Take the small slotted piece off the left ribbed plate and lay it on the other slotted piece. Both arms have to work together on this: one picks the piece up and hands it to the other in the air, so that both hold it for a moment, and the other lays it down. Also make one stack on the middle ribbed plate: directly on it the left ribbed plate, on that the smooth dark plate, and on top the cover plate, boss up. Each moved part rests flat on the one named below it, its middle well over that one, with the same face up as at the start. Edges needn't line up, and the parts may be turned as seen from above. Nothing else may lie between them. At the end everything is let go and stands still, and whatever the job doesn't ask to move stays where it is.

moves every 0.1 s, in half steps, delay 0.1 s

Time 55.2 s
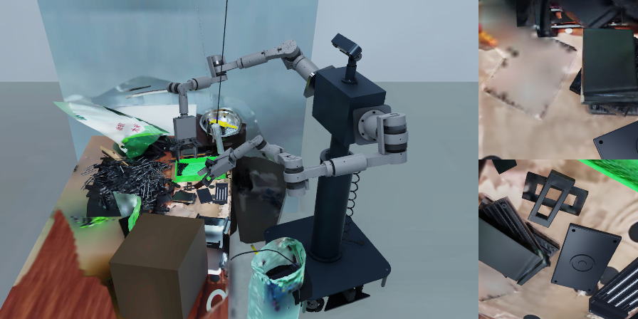C534 R440789672503596471584513552078e476719757 L454780622424565506508501600079e546711552

R509514488495462509500e503510499
R509514488494460511500e503510499
R509516486495460513500e504512500
R511516487495458513500e504512500
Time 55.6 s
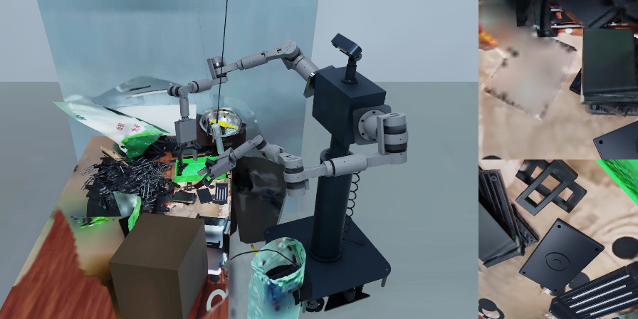C534 R442792669504595468564522574078e477721757 L454780622424565506508501600079e546711552

R511514487493456512500e504512500
R511514487493456512500e504512500
R512516485493454514500e504512500
R514516486493454514500e504512500
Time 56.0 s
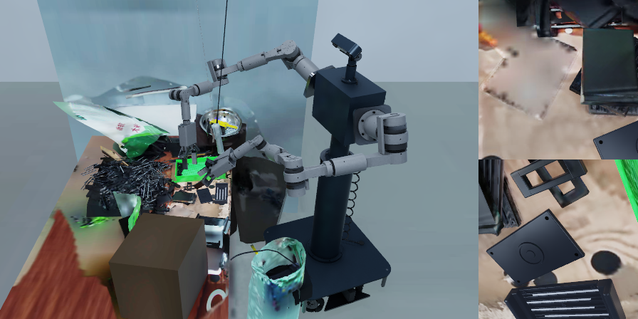C534 R444794666505594465533531589078e478724757 L454780622424565506508501600079e546711552

R513516488494454515500e504512500
R512516485494454517500e504512500
R512516485491454518500e506512502
R513516488492454516500e506514502
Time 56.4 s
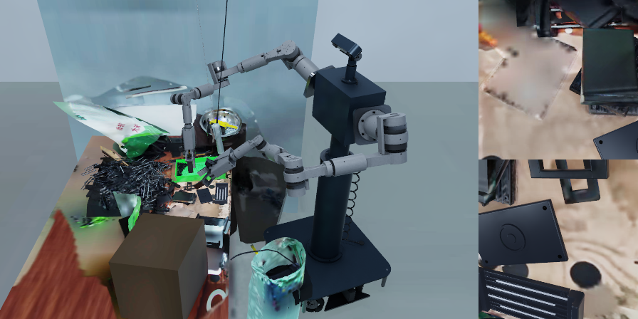C534 R446798663506592462496538592078e479726756 L454780622424565506508501600079e546711552

R516516487492454516500e504514500
R514514484491454518500e504512500
R513516488493456519500e504512500
R514514486491456518500e504512500
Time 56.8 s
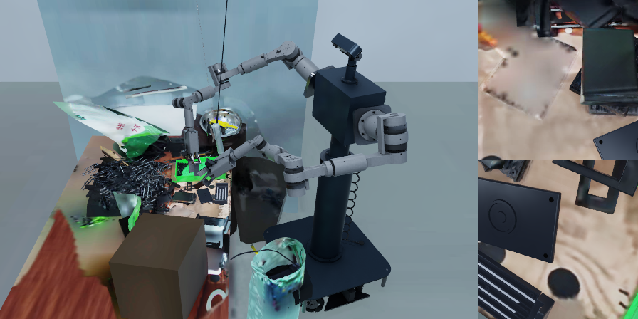C534 R449801660508591459459540582078e480729757 L454780622424565506508501600079e546711552

R514514486491456518500e504512500
R513514488493458519500e505512498
R513514488491458518500e505512498
R513512488491458518500e504512500
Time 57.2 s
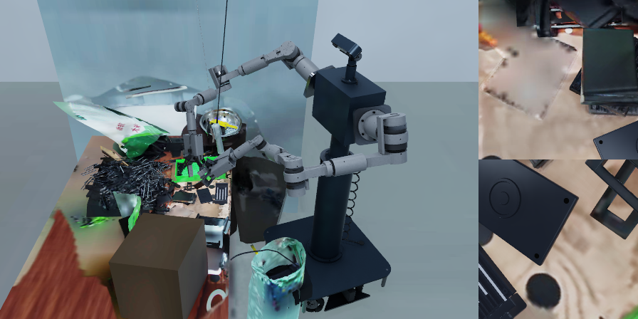C534 R452803657509589456429537561078e481731757 L454780622424565506508501600079e546711552

R512514490493460519500e505512498
R513512488491462518500e504510500
R513512488492464516500e504510500
R512512492494466517500e505510498
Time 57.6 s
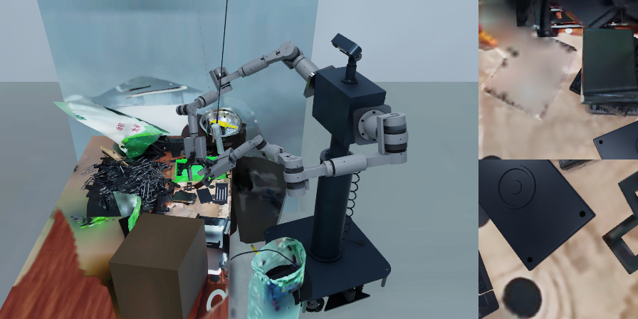C534 R454806654510588453410528534078e482733757 L454780622424565506508501600079e546711552

R510510491492468516500e504510500
R510510491493468514500e504508500
R510508491494470515500e503508497
R510508491494474515500e504508500
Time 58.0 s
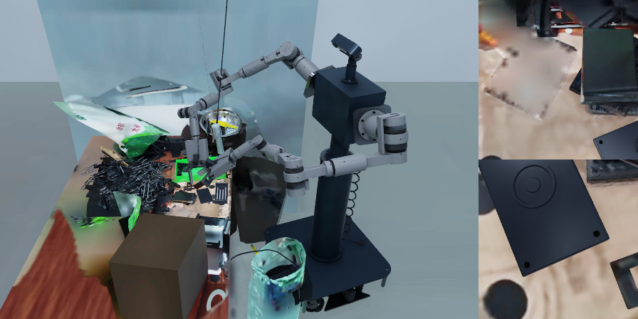C534 R457808652511586451402518509078e483735757 L454780622424565506508501600079e546711552

R509508493493474512500e504508501
R507506494493476512500e504508500
R507506494496480511500e504506500
R506506496497482509500e503504499
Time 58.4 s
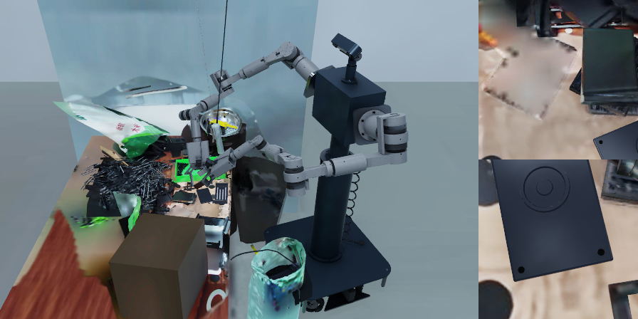C534 R458809651512586450401508491078e484737757 L454780622424565506508501600079e546711552

R505504493497484509500e502504501
R504504495497488508500e502504501
R503504497498490506500e502504501
R503502499499492504500e502502501
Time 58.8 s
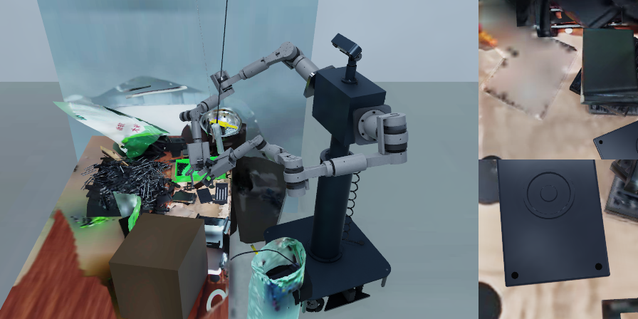C534 R459810650511585449402501480078e484738757 L454780622424565506508501600079e546711552

Re501502503
Re501500503
hold
hold
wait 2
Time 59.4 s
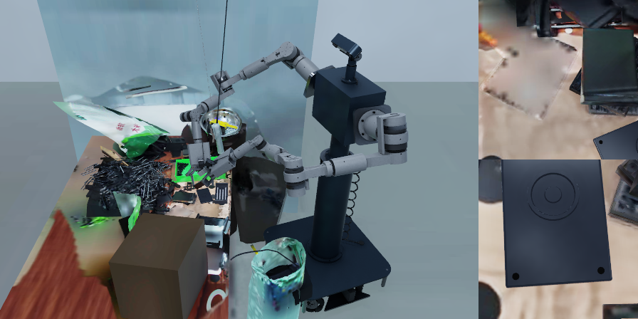C534 R460810650512585449403500478078e484738756 L454780622424565506508501600079e546711552

R500504500499500502495
R500504500499498502495
R502506501500498500495
R500506500500500500494
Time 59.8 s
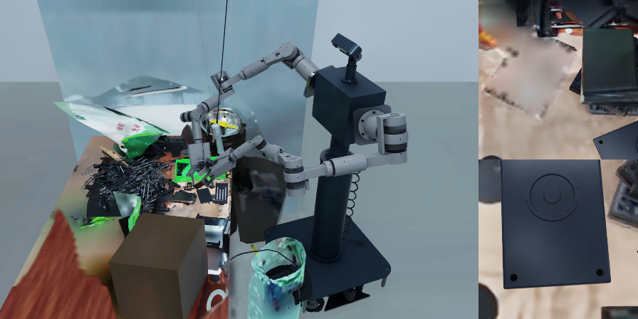C534 R460810649511585448403499477075e484738757 L454780622424565506508501600079e546711552

R500504500
R500504500
R500506500
R500504500
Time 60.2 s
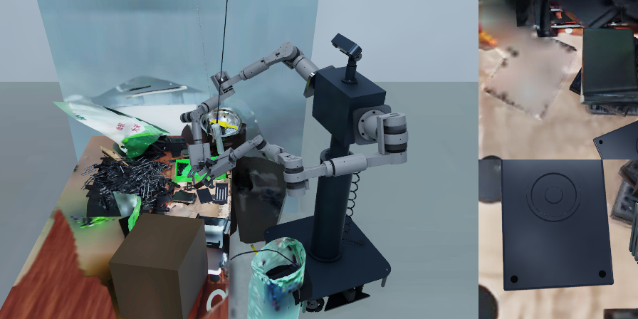C534 R460811649512585448403499477069e485739756 L454780622424565506508501600079e546711552

R501504498
R500504500
R500504500
R500506500
